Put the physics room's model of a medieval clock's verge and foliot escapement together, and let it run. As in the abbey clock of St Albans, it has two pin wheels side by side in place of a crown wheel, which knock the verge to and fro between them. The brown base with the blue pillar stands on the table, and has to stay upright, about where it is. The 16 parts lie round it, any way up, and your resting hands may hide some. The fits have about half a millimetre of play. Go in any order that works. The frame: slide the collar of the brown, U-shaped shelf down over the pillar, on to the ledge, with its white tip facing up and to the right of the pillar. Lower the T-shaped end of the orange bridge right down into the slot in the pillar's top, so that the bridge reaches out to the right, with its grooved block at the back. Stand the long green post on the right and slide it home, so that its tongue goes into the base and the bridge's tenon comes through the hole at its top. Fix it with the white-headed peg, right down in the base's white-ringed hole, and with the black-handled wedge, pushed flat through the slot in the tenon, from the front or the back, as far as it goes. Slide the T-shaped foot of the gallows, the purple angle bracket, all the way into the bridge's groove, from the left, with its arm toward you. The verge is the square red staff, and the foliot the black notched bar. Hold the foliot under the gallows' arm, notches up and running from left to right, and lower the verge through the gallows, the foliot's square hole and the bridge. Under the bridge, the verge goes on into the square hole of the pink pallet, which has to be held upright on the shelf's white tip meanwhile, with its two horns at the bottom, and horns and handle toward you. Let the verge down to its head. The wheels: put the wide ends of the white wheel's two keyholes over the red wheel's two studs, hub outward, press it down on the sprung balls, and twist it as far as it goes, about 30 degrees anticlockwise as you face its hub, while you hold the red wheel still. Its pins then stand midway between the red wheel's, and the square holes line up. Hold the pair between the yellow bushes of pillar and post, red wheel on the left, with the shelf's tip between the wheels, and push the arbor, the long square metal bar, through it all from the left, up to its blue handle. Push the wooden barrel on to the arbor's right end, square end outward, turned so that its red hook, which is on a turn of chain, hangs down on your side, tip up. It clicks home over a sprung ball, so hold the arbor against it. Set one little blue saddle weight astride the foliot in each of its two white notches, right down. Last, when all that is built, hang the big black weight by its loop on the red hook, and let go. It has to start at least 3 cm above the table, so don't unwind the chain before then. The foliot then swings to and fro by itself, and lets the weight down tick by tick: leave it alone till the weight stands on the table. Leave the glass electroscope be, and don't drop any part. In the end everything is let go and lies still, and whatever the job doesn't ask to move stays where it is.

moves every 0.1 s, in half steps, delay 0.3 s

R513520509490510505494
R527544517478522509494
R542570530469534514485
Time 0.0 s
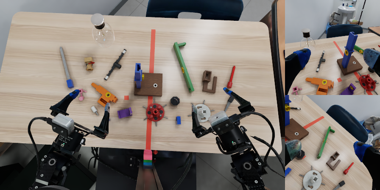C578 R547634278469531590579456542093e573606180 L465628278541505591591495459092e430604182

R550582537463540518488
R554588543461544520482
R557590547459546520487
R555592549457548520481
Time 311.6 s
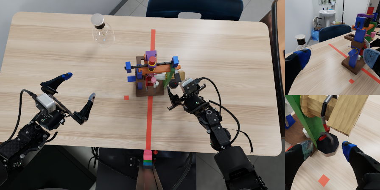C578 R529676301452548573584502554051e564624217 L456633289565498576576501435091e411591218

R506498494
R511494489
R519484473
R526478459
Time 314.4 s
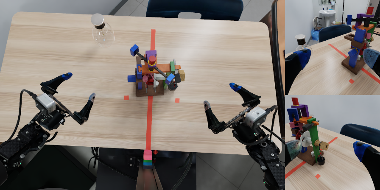C578 R555634282445500584584502555092e584603194 L456633289565498576576501435091e411591218

hold
hold
hold
hold
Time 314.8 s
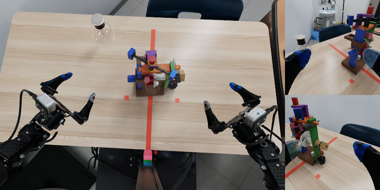C578 R555634282445500584584502555092e584603194 L456633289565498576576501435091e411591218

hold
hold
hold
hold
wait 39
done
